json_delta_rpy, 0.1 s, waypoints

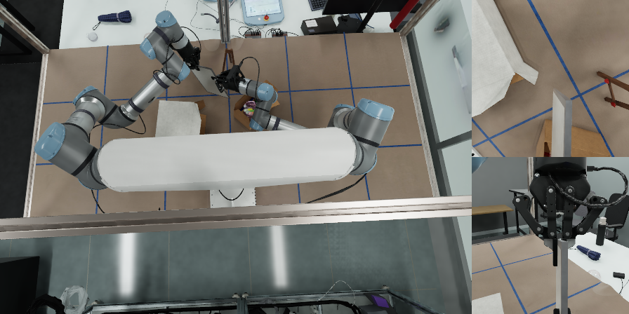R 521 57 369, 48 80 -35, 86 -52 0, 6. L 569 136 388, -18 -29 -94, 86 -51 0, 6. Camera -189 -24 1645, 22 0 -98, -6 -100 -1

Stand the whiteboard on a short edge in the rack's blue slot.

{"right": {"position": {"x": 0.0, "y": 0.1, "z": 0.3}, "rotation": {"roll": -0.1, "pitch": -0.5, "yaw": 0.7}, "grip": 0.35}, "left": {"position": {"x": 0.4, "y": -0.6, "z": 0.6}, "rotation": {"roll": -0.2, "pitch": -0.1, "yaw": 0.0}, "grip": 0.00}}
